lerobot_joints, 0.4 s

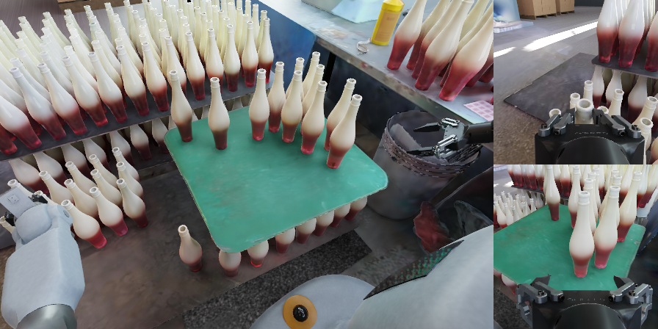R joints -144 49 112 123 58 -30 -47, 304 -444 207, 75 32 -58, 39 -92 0, 102. L joints -1 -51 43 -39 -86 10 -20, 841 528 57, 84 32 -44, 35 -94 0, 28. Camera 107 237 705, 56 -38 -74, -56 -83 0
{"right_j1.pos": -143.8, "right_j2.pos": 48.5, "right_j3.pos": 112.3, "right_j4.pos": 122.6, "right_j5.pos": 57.7, "right_j6.pos": -29.9, "right_j7.pos": -46.6, "right_grip.pos": 100, "left_j1.pos": -0.7, "left_j2.pos": -50.9, "left_j3.pos": 43.4, "left_j4.pos": -39.2, "left_j5.pos": -86.5, "left_j6.pos": 10.0, "left_j7.pos": -19.6, "left_grip.pos": 27}

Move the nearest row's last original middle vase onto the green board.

{"right_j1.pos": -143.8, "right_j2.pos": 48.5, "right_j3.pos": 112.3, "right_j4.pos": 122.6, "right_j5.pos": 57.7, "right_j6.pos": -29.9, "right_j7.pos": -46.6, "right_grip.pos": 100, "left_j1.pos": -0.5, "left_j2.pos": -49.5, "left_j3.pos": 43.2, "left_j4.pos": -41.8, "left_j5.pos": -86.8, "left_j6.pos": 9.9, "left_j7.pos": -20.7, "left_grip.pos": 0}
